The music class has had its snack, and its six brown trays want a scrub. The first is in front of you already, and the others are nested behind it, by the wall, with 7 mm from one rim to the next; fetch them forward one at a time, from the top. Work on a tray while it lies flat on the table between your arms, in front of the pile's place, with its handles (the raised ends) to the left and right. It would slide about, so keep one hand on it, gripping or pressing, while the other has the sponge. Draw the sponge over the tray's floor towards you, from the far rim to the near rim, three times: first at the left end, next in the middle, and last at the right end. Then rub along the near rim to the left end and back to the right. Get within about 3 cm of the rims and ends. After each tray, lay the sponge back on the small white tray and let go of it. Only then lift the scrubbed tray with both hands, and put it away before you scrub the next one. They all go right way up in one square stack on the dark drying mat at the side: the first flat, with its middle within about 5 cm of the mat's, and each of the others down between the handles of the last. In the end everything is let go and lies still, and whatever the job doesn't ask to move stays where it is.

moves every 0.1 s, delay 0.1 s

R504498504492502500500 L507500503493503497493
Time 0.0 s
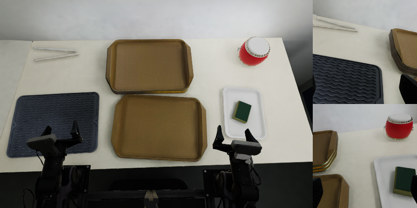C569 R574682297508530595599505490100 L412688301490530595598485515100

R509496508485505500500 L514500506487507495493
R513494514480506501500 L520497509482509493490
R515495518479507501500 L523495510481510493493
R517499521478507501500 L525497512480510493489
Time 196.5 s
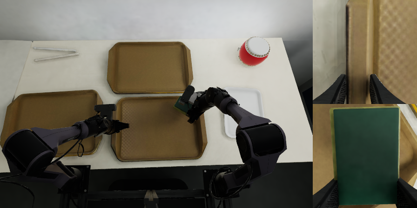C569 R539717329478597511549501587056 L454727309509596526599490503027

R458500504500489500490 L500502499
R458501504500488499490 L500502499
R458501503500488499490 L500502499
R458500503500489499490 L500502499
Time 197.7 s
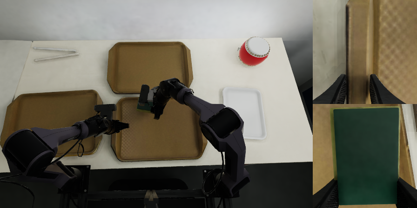C569 R496719333475597502512501599056 L454727309509596526599490503027

R473499502500492499490 L500502499
R476499501500493499490 L500502499
R477500501501492499490 L500502499
R477500502501492499490 L500502499
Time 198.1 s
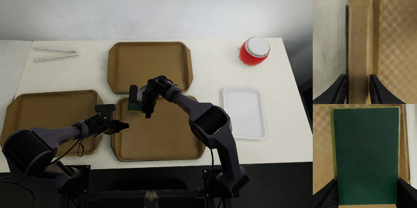C569 R487720334475597500504501600056 L454727309509596526599490503027

R483499501501494499490 L500502499
R490503501500496499490 L500502499
R495507502500497500490 L500502499
R496509502 L500502499
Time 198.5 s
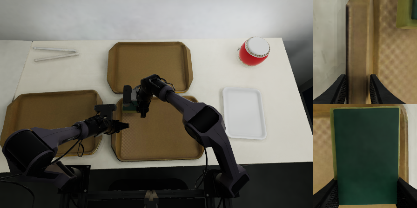C569 R482722334476597498499502600056 L454727309509596526599490503027

R496508503 L499502499
R495507503501498500490 L499502499
R494505504 L500502499
R493504504502498501490 L500502499
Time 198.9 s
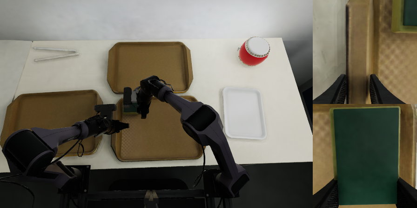C569 R483726334477597496498503600056 L454727309509596526599490503027

R494503504502498501490 L500502499
R494501504502499501490 L500502499
R495499504 L500502499
R495497504 L500502499
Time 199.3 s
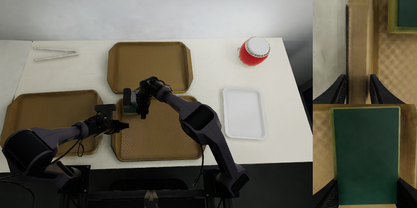C569 R482727334478597496497503600056 L454727309509596526599490503027

R496497503 L500502499
R496496503 L500502499
R496496503 L500502499
R496497503 L499502499
R497498502 L500502499
L500502499
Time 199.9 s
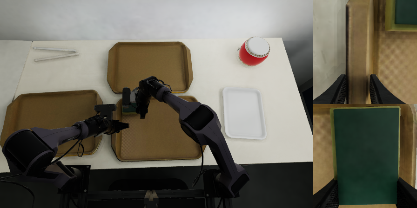C569 R481726335476597497497502600056 L454727309509596527599490503027

L500502499
L499502499
L500502499
L500502499
R501510502 L500502499
R501520503 L500502499
R502518487 L500502499
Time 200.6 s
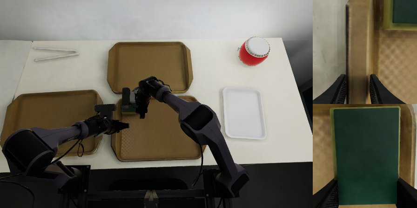C569 R481729335477597498497501600056 L454727309509596527599490503027

R503511471 L500502499
R504505461 L499502499
R505504452 L499502499
R506505447496500499490 L500502499
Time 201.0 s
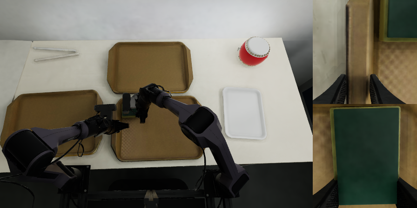C569 R481730328475597502496497600056 L454727309509596527599490503027

R507505449496500499490 L500502499
R507505450496500499490 L500502499
R508506449496501499490 L500502499
R508505451496501498490 L500502499
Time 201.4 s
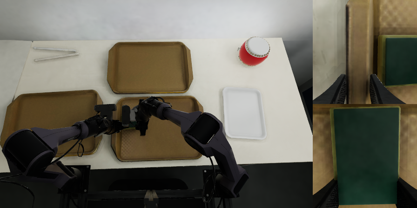C569 R481730313475597500495498600056 L454727309509596527599490503027

R508505450497502498490 L500502499
R509505449497502498490 L500502499
R509505452497501498490 L500502499
R510505452497501498490 L500502499
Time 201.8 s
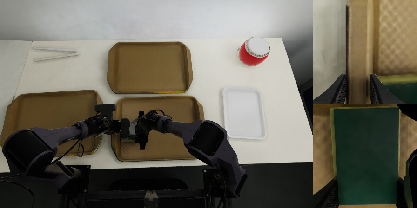C569 R481730299474597500495498600056 L454727309509596527599490503027

R510505451497501498490 L500502499
R511506452497501498490 L500502499
R510500466497501497490 L500502499
R510494481497501497490 L500502499
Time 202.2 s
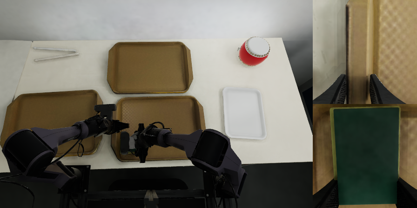C569 R481730287474597500495499600056 L454727309509596527599490503027

R516492504497501497490 L500502499
R522491520498500498490 L500502499
R524491529 L499502499
R525493533 L499502499
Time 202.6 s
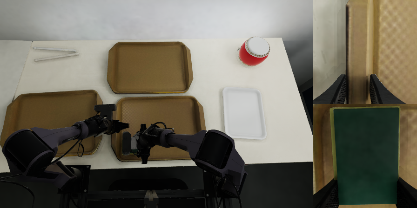C569 R485728291476597499495500600056 L454727309509596527599490503027

R525494533 L500502499
R523495531 L500502499
R521495532 L500502499
R520496534 L500502499
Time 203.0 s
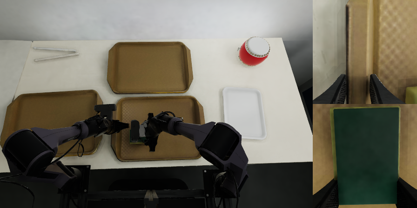C569 R493727302476597499496500600056 L454727309509596527599490503027

R519497533 L500502499
R520500533499500499490 L500502499
R521502533 L500502499
R521503531 L500502499
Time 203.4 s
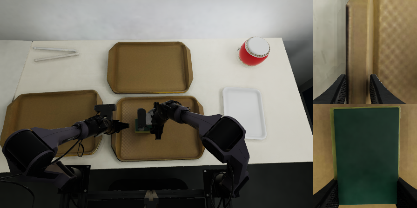C569 R499726315475597500496499600056 L454727309509596527599490503027

R522504532 L499502499
R522504533 L499502499
R521504531 L500502499
R522505531 L500502499
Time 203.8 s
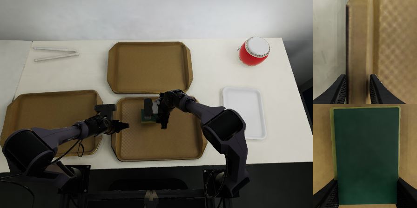C569 R505727327475597500496499600056 L454727309509596527599490503027

R522506532 L500502499
R521506530 L500502499
R515509518 L500502499
R509512506 L500502499
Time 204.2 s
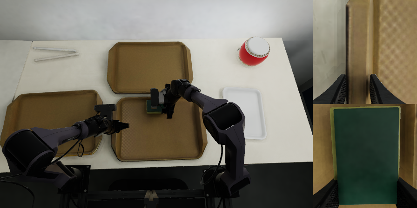C569 R511729338475597500497499600056 L454727309509596527599490503027

R506510483 L500502499
R505506467 L500502499
R505505457 L499502499
R505505449496499499490 L499502499
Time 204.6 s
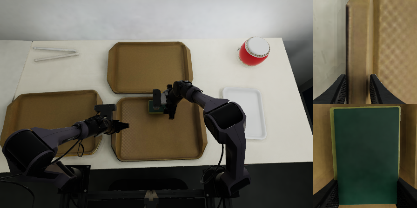C569 R513730333475597502497497600056 L454727309509596527599490503027

R506506445496499499490 L500502499
R506506447496500499490 L500502499
R507506446495500499490 L500502499
R507506445495500499490 L500502499
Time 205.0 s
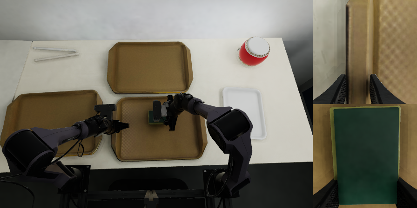C569 R513730320475597503497496600056 L454727309509596527599490503027

R508506446495499499490 L500502499
R508506446495499498490 L500502499
R508506445495499498490 L500502499
R509506446495500498490 L500502499
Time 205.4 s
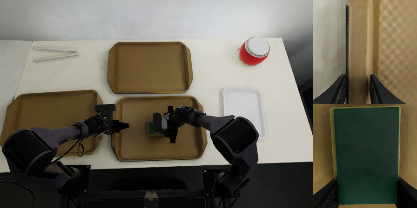C569 R513730306475597502495496600056 L454727309509596527599490503027

R510506447495501498490 L500502499
R510506450495501498490 L500502499
R510506454495501498490 L500502499
R510506460495501498490 L500502499
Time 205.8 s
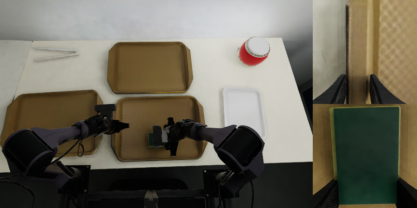C569 R513730294474597502495496600056 L454727309509596527599490503027

R510505469495501498490 L500502499
R510501477495501497490 L500502499
R510498483495500497490 L499502499
R509489487496500497490 L499502499
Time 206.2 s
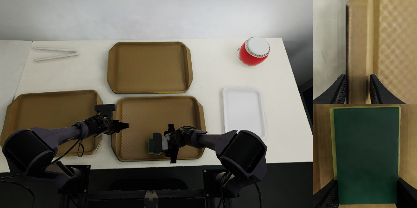C569 R513730288474597501497498600056 L454727309509596527599490503027

R508480489496500498490 L500502499
R507484491497500498490 L500502499
R505491494 L500502499
R503496496 L500502499
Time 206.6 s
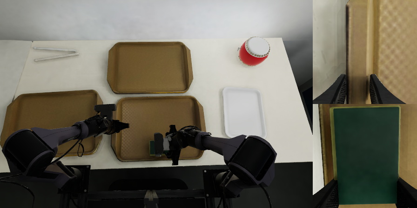C569 R515726286476597499497500600056 L454727309509596527599490503027

R502498497 L500502499
R501498497 L500502499
R501498497 L499502499
R501498498 L500502499
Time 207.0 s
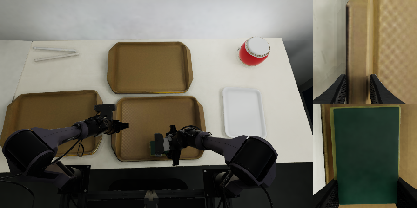C569 R515726286476597498496501600056 L454727309509596527599490503027

R501499498 L500502499
L500502499
L500502499
L500502499
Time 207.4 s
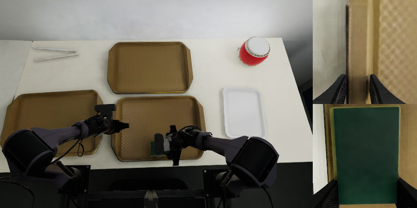C569 R515725285476597498496501600056 L454727309509596527599490503027

L499502499
L499502499
R508501513500502500490 L500502499
R515502526500503500490 L500502499
R516503531500503500490 L500502499
R517504534500504500490 L500502499
R518505536499504500490 L500502499
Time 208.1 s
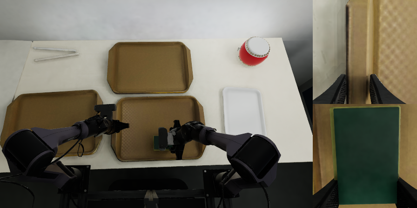C569 R520725294476597500499500600056 L454727309509596527599490503027

R517504533499504500490 L500502499
R517503534499504500490 L500502499
R518503534499504500490 L499502499
R518503532499504500490 L499502499
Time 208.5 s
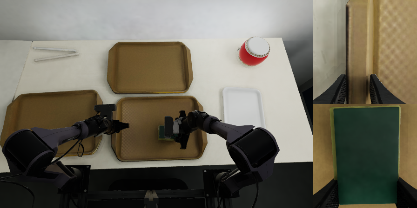C569 R526726306476597501505500600056 L454727309509596527599490503027

R519504533499503500490 L500502499
R520504535499503500490 L500502499
R519505532499503499490 L500502499
R519506533499503499490 L500502499
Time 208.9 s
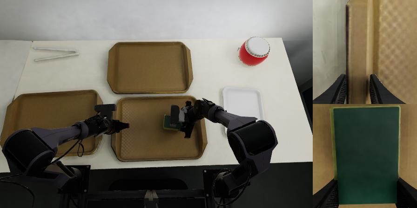C569 R532726317475597503510500599056 L454727309509596527599490503027

R520507534499503499490 L500502499
R519507531499503500490 L500502499
R520507532499503500490 L500502499
R520508534499503500490 L500502499
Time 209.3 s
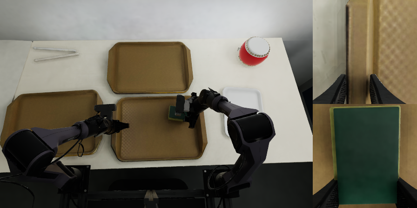C569 R538727328476597504515500599056 L454727309509596527599490503027

R519508532499503500490 L500502499
R513512519 L500502499
R507515508 L500502499
R504513486 L499502499
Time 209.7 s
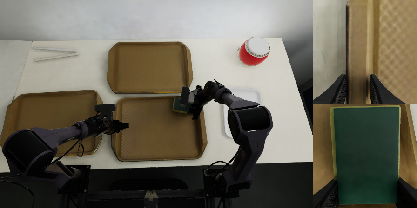C569 R543730335476597503517501599056 L454727309509596527599490503027

R504509472 L499502499
R504507464 L500502499
R504506458 L500502499
R504506453 L500502499
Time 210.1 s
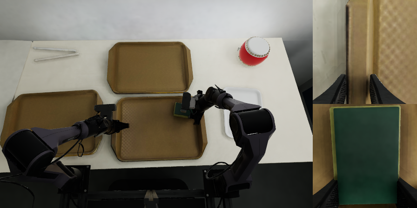C569 R544730328476597506518499598056 L454727309509596527599490503027

R503506455 L500502499
R503507454 L500502499
R504507453 L500502499
R504506455497499499490 L500502499
